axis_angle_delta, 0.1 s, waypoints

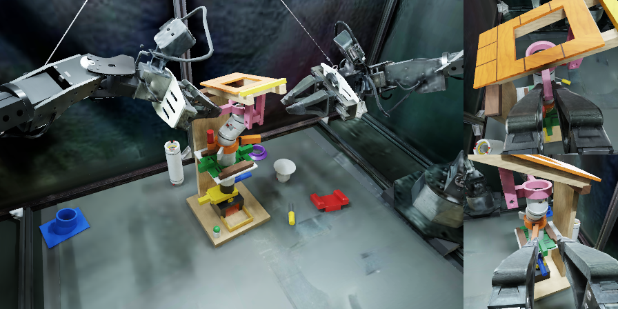R 214 -145 280, 17 97 -14, 98 -18 0, 20. L 220 13 309, 1 -88 -48, -100 -2 1, 8. Camera -225 189 633, 67 -32 -67, -42 -91 1

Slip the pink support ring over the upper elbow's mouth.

right position: 0.1 0.1 0.0; rotation: -0.77 0.64 -0.06 0.1; gripper: 2.0
left position: 0.0 -0.1 -0.6; rotation: -0.07 0.85 -0.51 0.5; gripper: 0.0
